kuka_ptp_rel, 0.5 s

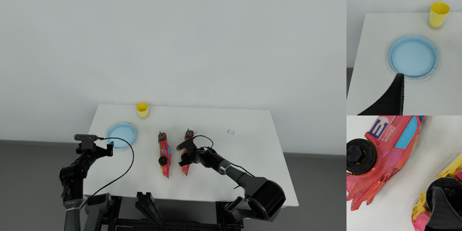R joints 41 82 -42 6 25 -4, 241 -81 123, 38 35 -85, 63 -78 -4, 20. L joints 14 38 -43 -17 49 19, 219 307 275, 79 0 -62, 0 -100 -1, 90. Camera -134 -39 1023, 57 3 -82, 5 -100 -1

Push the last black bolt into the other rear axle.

R: PTP_REL {A1 0.07, A2 0.07, A3 0.17, A4 0.09, A5 -0.14, A6 0.00}
R: GRIP(30.2)
L: GRIP(89.8)
